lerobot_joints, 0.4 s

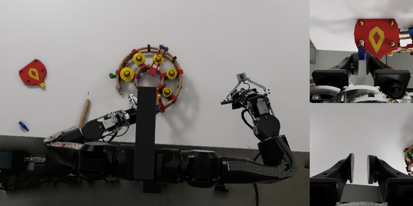R joints 7 67 -22 100 66 3 -53, 287 -307 148, 45 12 -89, -26 97 0, 22. L joints -12 -39 65 107 -24 -3 16, 208 -7 96, 42 -75 -51, 88 48 1, 13. Camera 10 -17 1560, 15 1 -99, 7 -100 0
{"right_j1.pos": 6.6, "right_j2.pos": 66.7, "right_j3.pos": -22.3, "right_j4.pos": 100.4, "right_j5.pos": 66.4, "right_j6.pos": 2.8, "right_j7.pos": -53.1, "right_grip.pos": 27, "left_j1.pos": -11.8, "left_j2.pos": -39.4, "left_j3.pos": 64.9, "left_j4.pos": 107.1, "left_j5.pos": -23.9, "left_j6.pos": -3.4, "left_j7.pos": 15.5, "left_grip.pos": 16}

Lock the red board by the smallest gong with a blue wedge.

{"right_j1.pos": 6.6, "right_j2.pos": 66.7, "right_j3.pos": -22.3, "right_j4.pos": 100.4, "right_j5.pos": 66.4, "right_j6.pos": 2.8, "right_j7.pos": -53.1, "right_grip.pos": 27, "left_j1.pos": -11.7, "left_j2.pos": -39.4, "left_j3.pos": 65.0, "left_j4.pos": 107.1, "left_j5.pos": -24.2, "left_j6.pos": -3.4, "left_j7.pos": 15.5, "left_grip.pos": 35}
